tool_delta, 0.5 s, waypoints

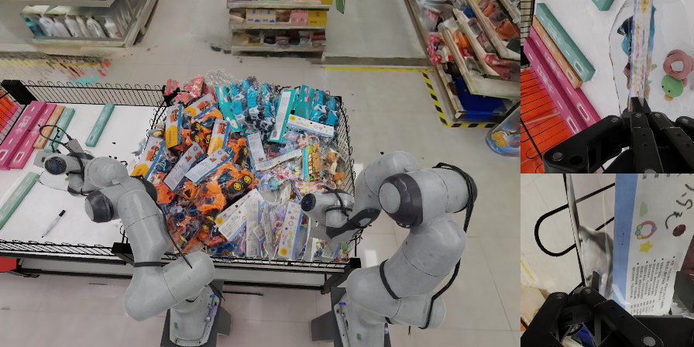R 364 1211 451, 59 81 4, -75 52 41, 74. L -948 1146 749, -51 69 51, 35 71 -61, 1. Camera 1343, -1 86 51, 100 1 0

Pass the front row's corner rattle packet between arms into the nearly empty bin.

R501519524500498501500 L497500512503499500499
